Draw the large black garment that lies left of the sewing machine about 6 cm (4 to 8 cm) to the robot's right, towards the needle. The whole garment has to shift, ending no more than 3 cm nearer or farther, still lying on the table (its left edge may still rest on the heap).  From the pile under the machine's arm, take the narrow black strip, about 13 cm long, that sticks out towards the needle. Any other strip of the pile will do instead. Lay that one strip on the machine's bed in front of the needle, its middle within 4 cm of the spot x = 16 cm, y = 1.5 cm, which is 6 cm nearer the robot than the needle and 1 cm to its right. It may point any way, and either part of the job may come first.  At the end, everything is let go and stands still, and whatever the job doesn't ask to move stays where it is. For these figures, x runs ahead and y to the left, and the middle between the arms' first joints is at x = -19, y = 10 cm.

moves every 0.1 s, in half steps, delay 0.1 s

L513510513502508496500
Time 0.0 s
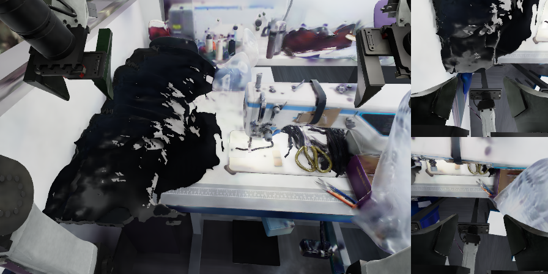C545 R576564334503590544600500493087 L441564345504588547600498495087

L524520525507516495500
L542534542511528489500
L555538556518538486500
L551520551519536488500
L555516556524540486500
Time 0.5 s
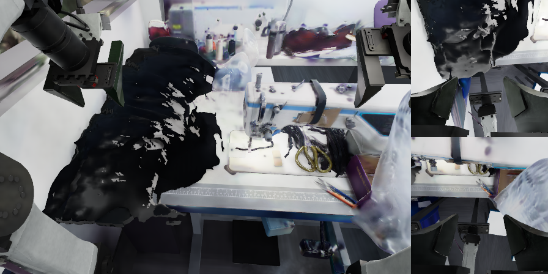C545 R576564334503590544600500493087 L446573350514588546598493484087

L560516562528544485500
L553520552521538488500
L559522556522540486500
L562524563524544484500
L555524554520538486500
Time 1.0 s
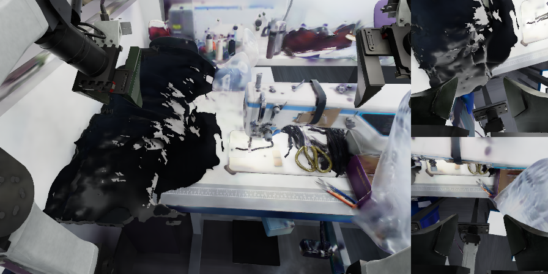C545 R576564334503590544600500493087 L454578358529581550593488464087

L559528556520540486500
L564526561522544484500
L557520552522538486500
L559528554520542484500
L563528557522544484500
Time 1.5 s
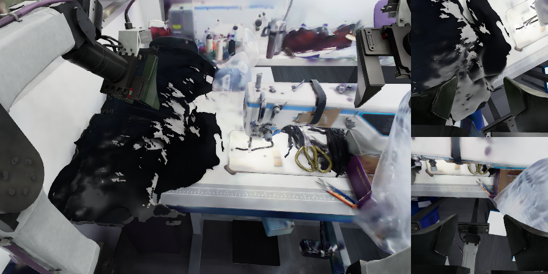C545 R576564334503590544600500493087 L461586367545575548583485447087

L557522548520540484500
L563528549520542484500
L567528551522544482500
L560522544520540484500
L562526546520542484500
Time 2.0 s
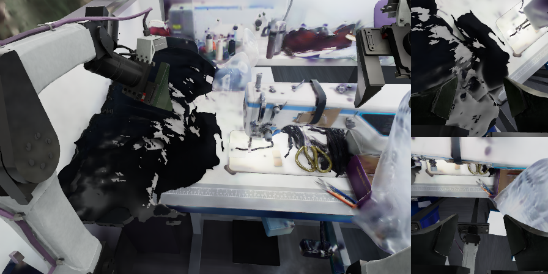C545 R576564334503590544600500493087 L470594377560568543569483430087

L565522549524544482500
L558512544522538484500
L563508553526542483500
L566502559528544479500
L559496552526540481500
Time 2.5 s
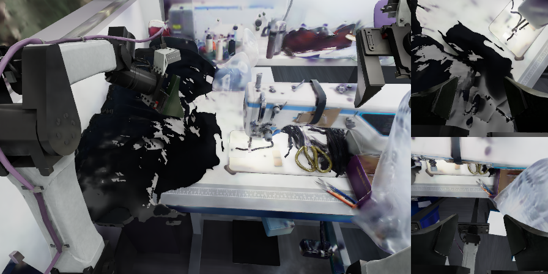C545 R576564334503590544600500493087 L477603385572561534553484417087

L561508548524542480500
L566512547524544480500
L560504540522538482500
L561510534520540480500
L559510530518540480500
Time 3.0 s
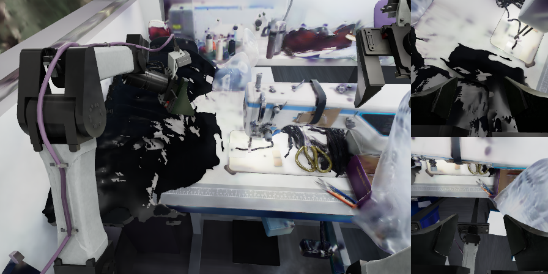C545 R576564334503590544600500493087 L486610394582552524535489407087

L557510532516538482500
L545508509508530485500
L541508496501528486500
L537504494501526486500
L536502500501524486500
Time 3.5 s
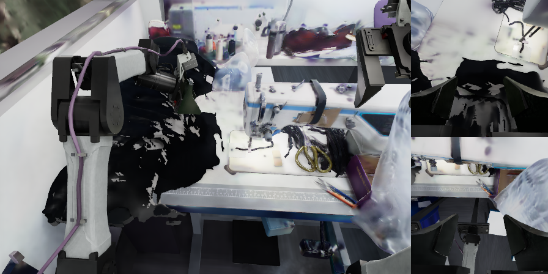C545 R576564334503590544600500493087 L491613403587546517520499402087

L535508490497522488500
L534508485495520487500
L532506485495518489500
L531504487495518489500
L529504489495518489500
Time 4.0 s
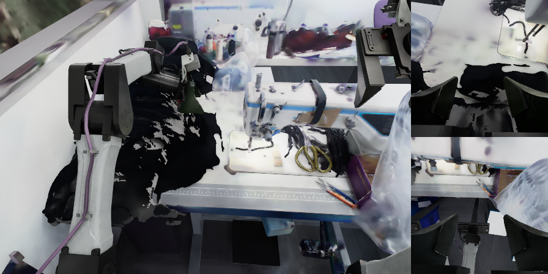C545 R576564334503590544600500493087 L494615406589543512512502401087

L528506485493516489500
L525506476491514489500
L521502474489510491500
L519496476491510491500
L518496478493508491500
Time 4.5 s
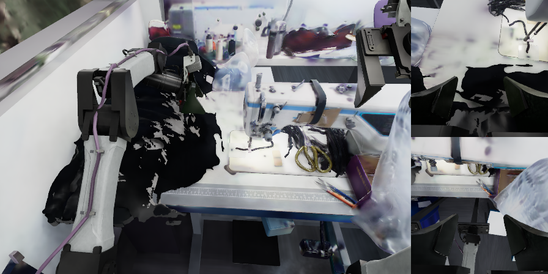C545 R576564334503590544600500493087 L495616406590542509509502400087

L520496480493508491500
L518498480491508491500
L516500480491506493500
L509502487492504495500
L505500492
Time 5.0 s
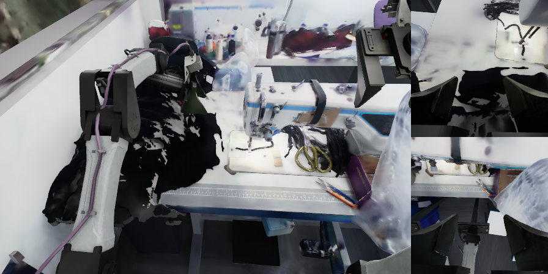C545 R576564334503590544600500493087 L497615404592540505505500400087

hold
hold
hold
L500498504
hold
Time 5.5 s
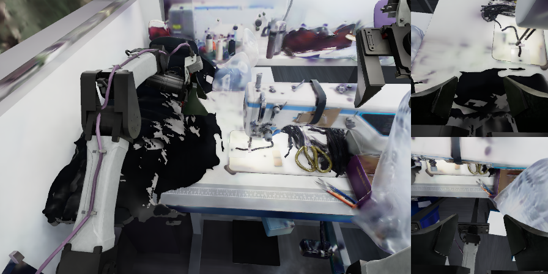C545 R576564334503590544600500493087 L498615404592539504505498400087

hold
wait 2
L512506485502502500495
L525510470502506498495
L541516448500510496488
L554492443511512495491
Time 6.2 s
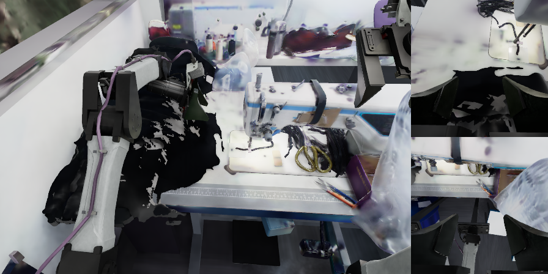C545 R576564334503590544600500493087 L500625398592540498503489401080

L548458461519510492494
L550444467525510490491
L550450465523508488491
L540462466517506490494
L544470460515506491490
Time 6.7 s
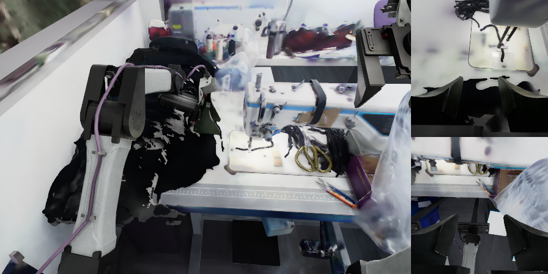C545 R576564334503590544600500493087 L510627386592538491494491401066

L546468464515506489491
L542466464513506491494
L532458483515504491500
L525456489515504491491
L520458486513502491491
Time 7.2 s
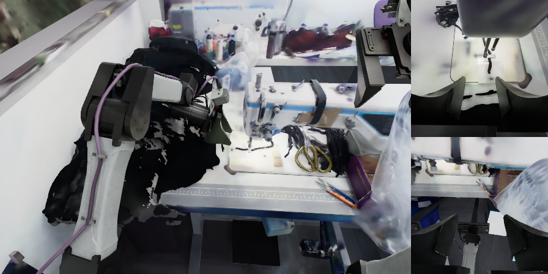C545 R576564334503590544600500493087 L517629379592536487489493401054

L518460482511502491494
L520460482511502493500
L519458488513502493500
L517458490513502493500
L515458489513502493500
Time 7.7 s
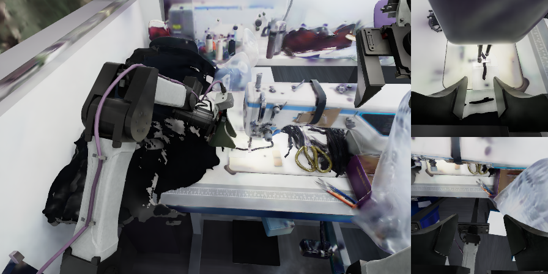C545 R576564334503590544600500493087 L521631375592535485486493401049

L513460489511500493500
L513460489511500493500
L509458495511500493500
L506454501511500493500
L504454502511500493500
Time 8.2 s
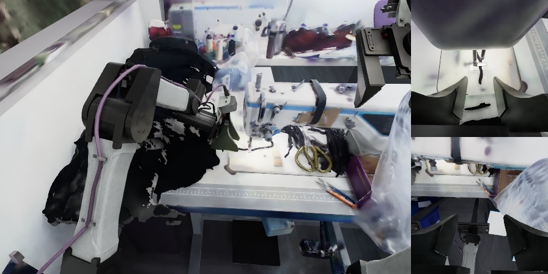C545 R576564334503590544600500493087 L522631373593534484486493401049

L502454502511498495500
L502456502511498495500
L502456502511498495500
L502460504511500495500
L502472504506500497500
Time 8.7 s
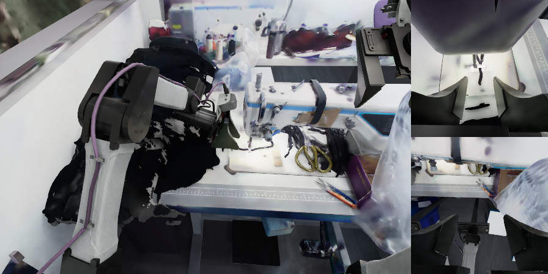C545 R576564334503590544600500493087 L522627373593533486486497401049

L502490500
hold
L500504498
L500504498
L498504498
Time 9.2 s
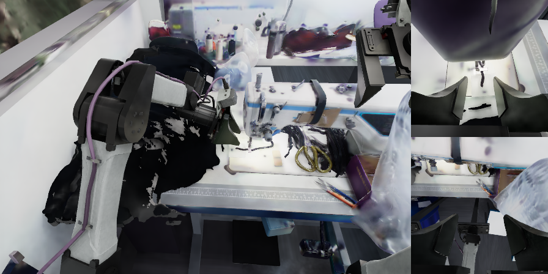C545 R576564334503590544600500493087 L523625374594533486486498401049

L500504498
L500504498
L500504498
L500504498
L500504498
L500504498
L507520495
L515536493
L519548494
L518550500
L512546505
L503552508
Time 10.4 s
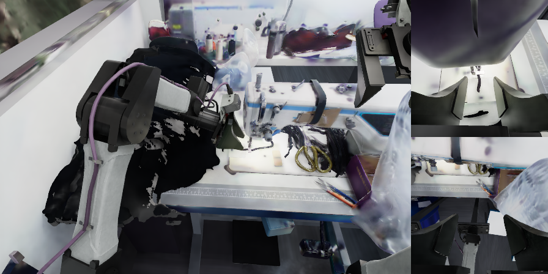C545 R576564334503590544600500493087 L526628371594532485484499401049

L499556508
L497560506
L498554504496496504500
L496552504495496506500
L494550503495496508500
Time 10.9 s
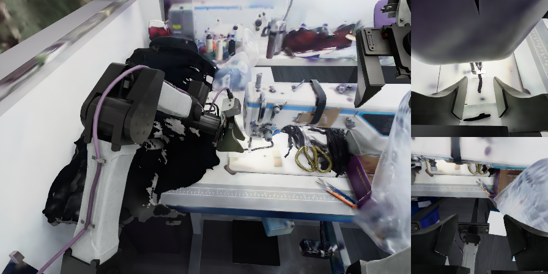C545 R576564334503590544600500493087 L526631371594531486485500401049

L494552503493496509500
L492554501493494509500
L492552503495496510460
L494548503495496510460
L493544505497496510475
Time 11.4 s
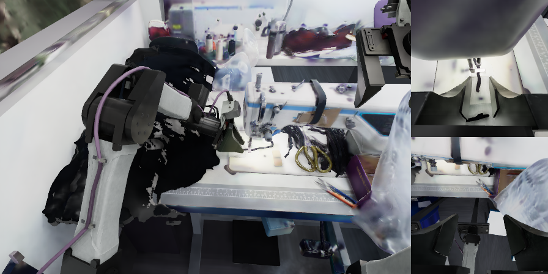C545 R576564334503590544600500493087 L526633371594532486486498401013

L495540506495496508494
L495536506497496508500
L495536506497496508500
L495534506497496506500
L496534504497496506500
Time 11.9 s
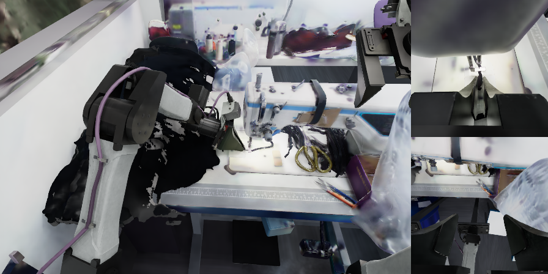C545 R576564334503590544600500493087 L526634371594532486485498401009

L494530503497496508500
L494526501495496508500
L494526501495496510500
L492526501495496510500
L492526501495496510500
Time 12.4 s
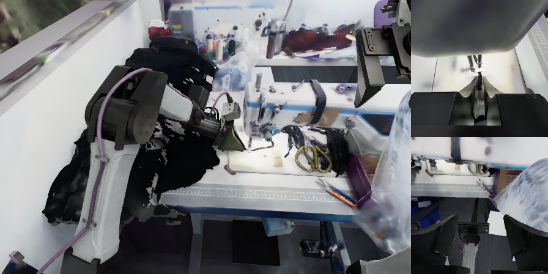C545 R576564334503590544600500493087 L526634371594531485485499401009

L492526503497496510500
L492526501497496510500
L492526501497494510500
L492526501497494510500
L492526501497496510500
L492526501495496510500
L492524501497496510500
L492524501497496510500
L492524501497494510500
L492524501497494510500
L494512499499496506492
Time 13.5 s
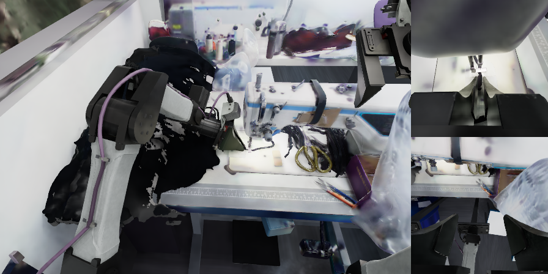C545 R576564334503590544600500493087 L526634371594530485484498401009

L498498498502498502492
L494498481502498502492
L492500465
L491496447500492504492
L489492433495488506492
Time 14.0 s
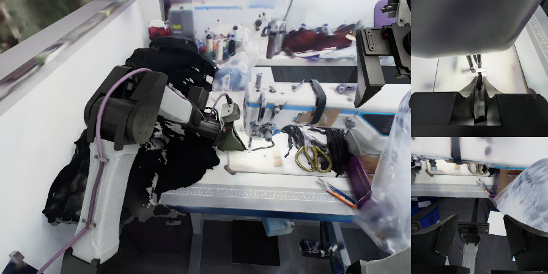C545 R576564334503590544600500493087 L526634371595530488486505401009

L494480419487474507492
L502468426489462505492
L509462435492450503492
L511456449496444502492
L510454477500458498492
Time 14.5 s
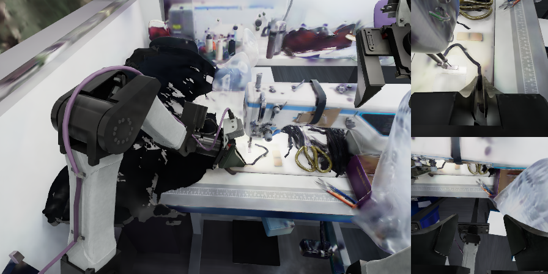C545 R576564334503590544600500493087 L525635354593537506506499400009

L512458485501460494492
L511462487503462492492
L510464477505462492492
L510464481503474492492
L508466485501480492492
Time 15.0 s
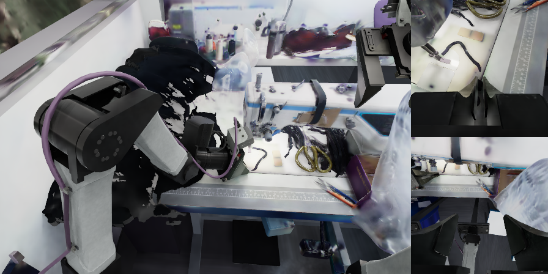C545 R576564334503590544600500493087 L527635350588539527530500405009

L506468484501482492492
L506470481501484492492
L506472477501484494492
L507474473501488494492
L507476469501488494492
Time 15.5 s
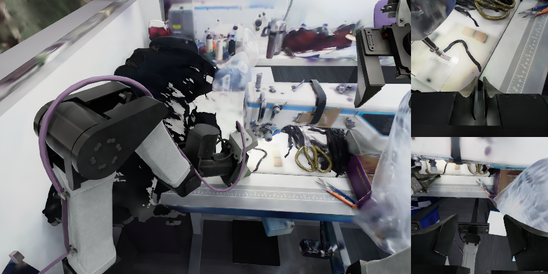C545 R576564334503590544600500493087 L528635349583539539542501409009

L505478470499492494492
L502478476499498494492
L502478480497502494492
L502478478497504494492
L502478478499506494492
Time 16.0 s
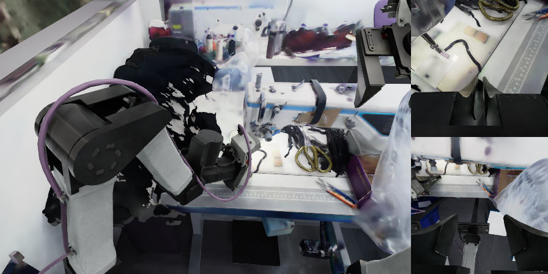C545 R576564334503590544600500493087 L528635348581538544548501412009

L502478478499506494492
L504478482499506494492
L507478491501506494492
L508478497503506494492
L510480499503506494492
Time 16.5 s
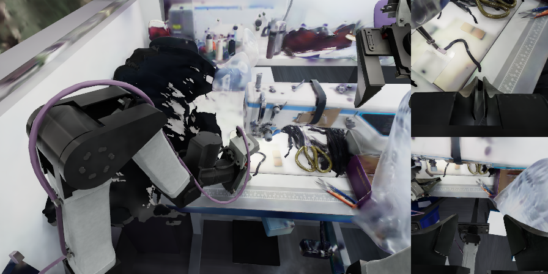C545 R576564334503590544600500493087 L527635345581539543547499412009

L510480501505504494492
L508480505505502494492
L507480507507500495492
L507484509507500495492
L505486509504500496492
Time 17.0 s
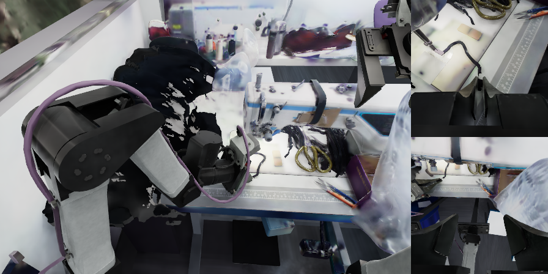C545 R576564334503590544600500493087 L528634344582539541545498411009

L505488509
L505488509
L505488509
L505488509
L505490509
L503490508
L503490506
L503492506
L503494506
L502496504
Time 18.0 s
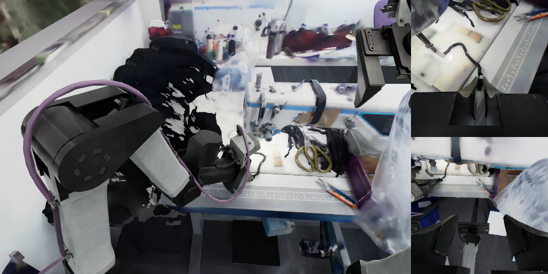C545 R576564334503590544600500493087 L528633345583537542545499411009

hold
hold
hold
hold
L498502500500500500537
L498502500500500500537
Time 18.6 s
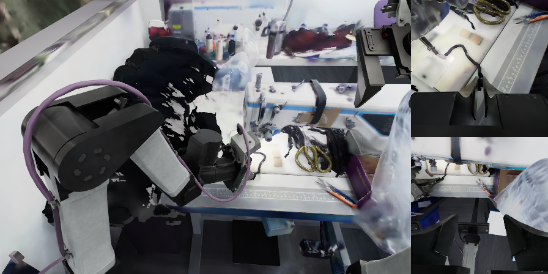C545 R576564334503590544600500493087 L529632345583536542545499411030

L498502498500500500529
hold
L498504498
L498504498
L498504498
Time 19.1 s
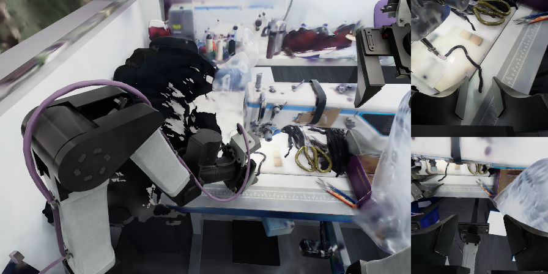C545 R576564334503590544600500493087 L529632345583536542545499411045

L499488492
L497472488
L481452486498496504500
L466450482493492507500
L437482492487484513494
L411524503480476518494
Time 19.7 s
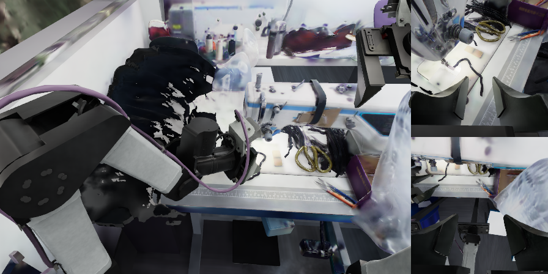C545 R576564334503590544600500493087 L528615345585527545545503411043

L407558507475474524500
L400566510473472523495
L406552511478474520495
L410542511482476518500
L433540503484482516500
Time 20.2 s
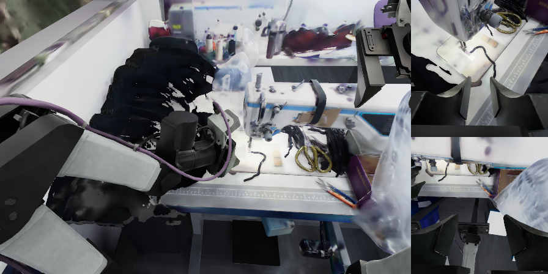C545 R576564334503590544600500493087 L512617350575535555559500419035

L444542496484486514495
L448544495484486514495
L444542496486486515500
L450538497486488515500
L454536495488488515500
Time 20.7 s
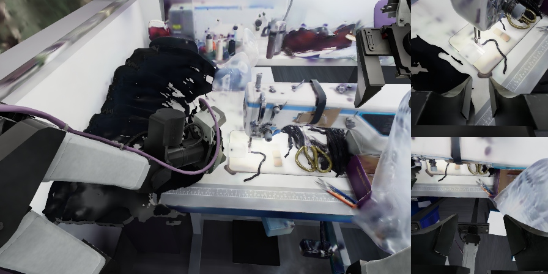C545 R576564334503590544600500493087 L506618352571538559564499423031

L458538494489490513500
L460536494489490513500
L460536494489490513500
L462534494489492513500
L467534491491492513500
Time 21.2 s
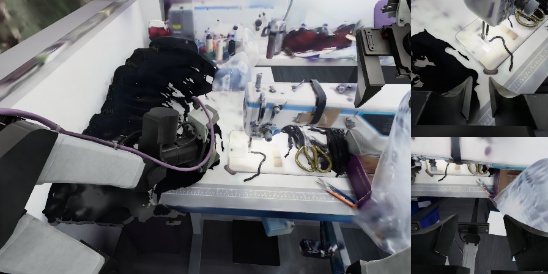C545 R576564334503590544600500493087 L502618354568540561567499426031

L473534489491494513500
L477534488491496511500
L477534488489496511500
L479534488489496511500
L479534488491496511500
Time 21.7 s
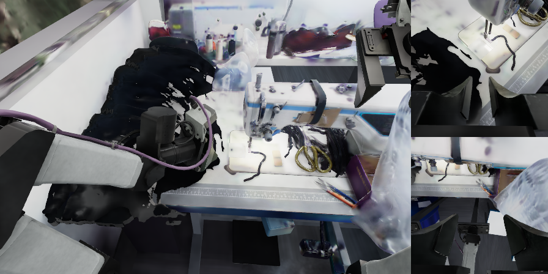C545 R576564334503590544600500493087 L501619354568541561568499426031

L483530488491496509500
L487520493493496507500
L492510497
L496502502
hold
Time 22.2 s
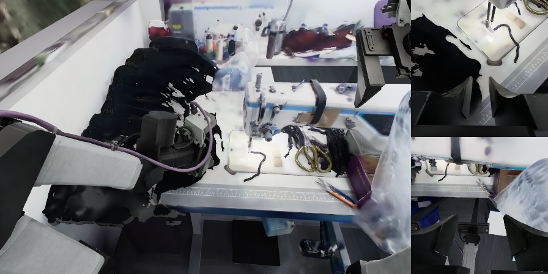C545 R576564334503590544600500493087 L499623352564547561569499428031

L502496502
L502496502
L502496502
L504496500
L504496500
L502496500
L502496500
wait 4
L504522502
L504546504
L504560504
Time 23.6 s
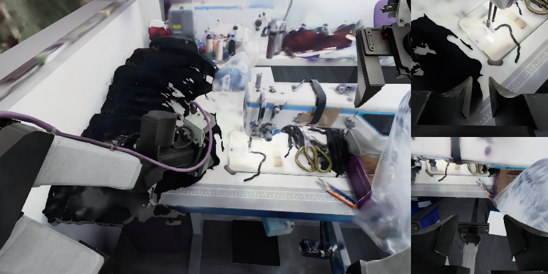C545 R576564334503590544600500493087 L499624352564546561569499428031

L502566502
L505544507506502497500
L507528511509502495500
L505516509509500495469
L502516502502500498469
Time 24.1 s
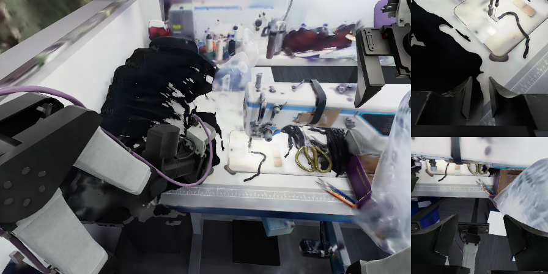C545 R576564334503590544600500493087 L499633353564545561569500428012

L498516496500500500485
L498516496498500500491
L498516496498500500491
L498516496498500502491
L496504498492500495491
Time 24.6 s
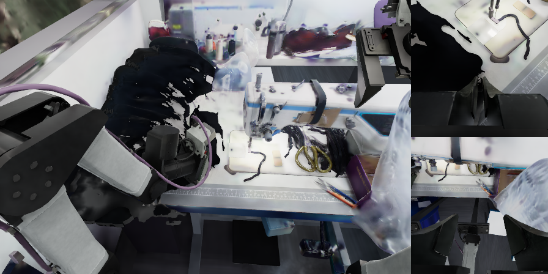C545 R576564334503590544600500493087 L499633353565544562569500428010

L494490495487500489491
L492478495484502482491
L492466495480502478491
L497468494484502482492
L504472496489502487492
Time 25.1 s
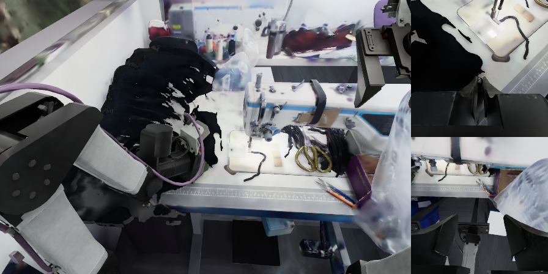C545 R576564334503590544600500493087 L496631353567544560570490429009

L510478497493504491492
L510480499495504493492
L510480501497502494492
L510478503499502494492
L508478505501502494492
